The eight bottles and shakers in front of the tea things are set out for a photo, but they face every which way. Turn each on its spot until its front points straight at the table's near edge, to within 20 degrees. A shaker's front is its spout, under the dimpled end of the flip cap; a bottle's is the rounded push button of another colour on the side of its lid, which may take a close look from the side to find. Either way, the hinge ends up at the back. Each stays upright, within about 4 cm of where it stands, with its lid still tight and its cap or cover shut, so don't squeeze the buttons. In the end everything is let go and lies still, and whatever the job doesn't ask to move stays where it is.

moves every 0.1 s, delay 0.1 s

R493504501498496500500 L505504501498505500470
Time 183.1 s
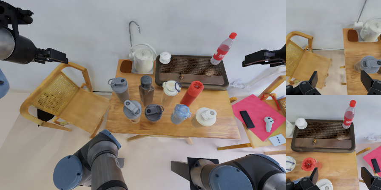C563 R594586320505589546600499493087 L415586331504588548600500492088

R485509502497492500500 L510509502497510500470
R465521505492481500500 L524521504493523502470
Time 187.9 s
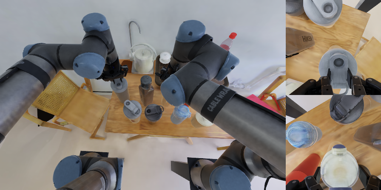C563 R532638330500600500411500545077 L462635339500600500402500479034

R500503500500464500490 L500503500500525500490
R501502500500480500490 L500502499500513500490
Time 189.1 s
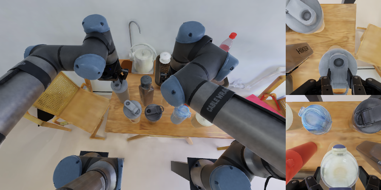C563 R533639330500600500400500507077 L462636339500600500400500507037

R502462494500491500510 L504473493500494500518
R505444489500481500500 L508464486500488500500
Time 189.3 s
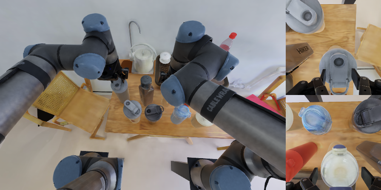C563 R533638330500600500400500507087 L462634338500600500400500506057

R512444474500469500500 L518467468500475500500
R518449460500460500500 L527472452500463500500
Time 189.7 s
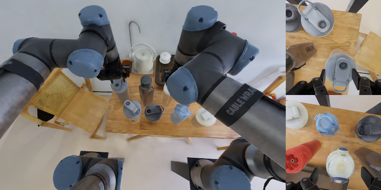C563 R535626325500600500401500486087 L466627332500600500401500488058

R530530434500439500500 L539509427500447500500
R528549439500439500500 L537516430500449500500
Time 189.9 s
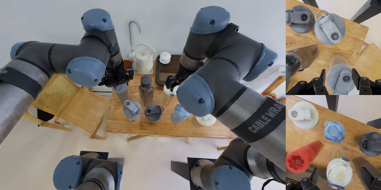C563 R538625318500600500407500464087 L470626324500600500406500467058

R522553453500446500500 L531518441500457500500
R516552464500454500500 L525517451500464500500
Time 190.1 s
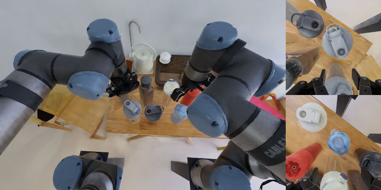C563 R542630310500600500419500441087 L475627315500600500415500447058

R511541476500466500500 L518513465500475500500
R507530484500476500500 L512510477500483500500
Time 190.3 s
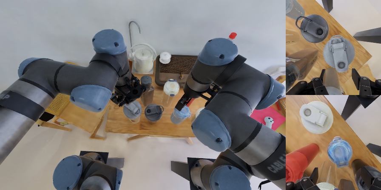C563 R544636305500600500433500426087 L478629309500600500425500434058

R504518491500486500500 L507506486500490500500
R502510495500492500500 L504504493500495500500
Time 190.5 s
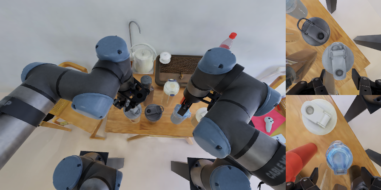C563 R545640303500600500441500419087 L480631305500600500431500428058

R501505497500496500500 L502502496
R500502499 L501501498
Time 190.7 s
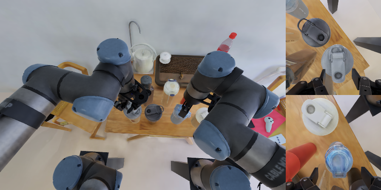C563 R545642302500600500444500417087 L480631304500600500433500425058

L500501499
hold
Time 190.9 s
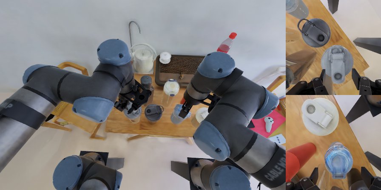C563 R545642302501600500445500416087 L480631304500600500434500425058

hold
hold
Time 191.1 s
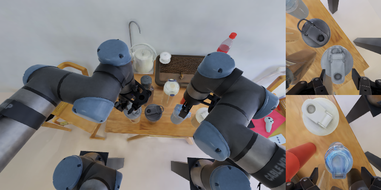C563 R545642302500600500446500416087 L480631304500600500434500425058

R499512499500501500500 L500510500500500500500
R499525499500502500500 L501519500500498500500
R499535499 L501527500
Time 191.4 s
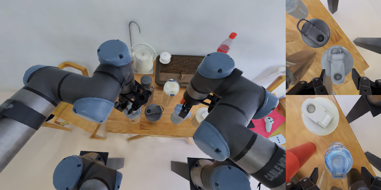C563 R545643302500600500446500416087 L480632304500600500433500425058

R500542499 L501533500
R500536500 L501529500
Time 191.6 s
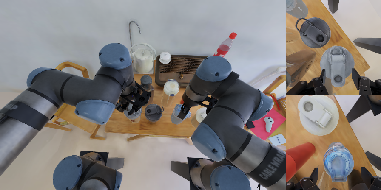C563 R545647302500600500445500416087 L481635304500600500434500425058

R500529500 L501524500
R500518500 L500515500
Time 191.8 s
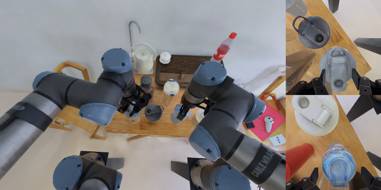C563 R545652302500600500445500417087 L481639304500600500435500424058

R500510500 L500508500
R500503500500501500460 L500502500500500500460
